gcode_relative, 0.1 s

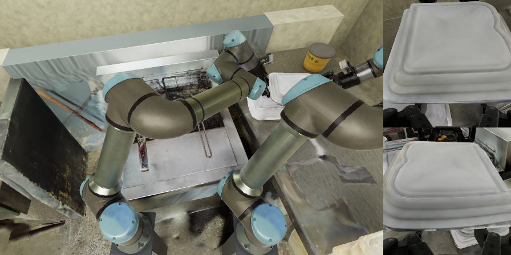R 531 -520 264, 11 69 -71, 99 -15 1, 69. L 555 -339 257, -10 -63 -77, -99 15 0, 69. Camera -150 -7 982, 57 2 -82, 1 -100 -1

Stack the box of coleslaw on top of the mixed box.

T1 G91 G1 X4.0 Y0.8 Z-1.7 A0.2 B0.1 C0.3 S68.7
T2 G91 G1 X3.2 Y0.5 Z-0.7 A-0.1 B-0.1 C0.5 S68.6
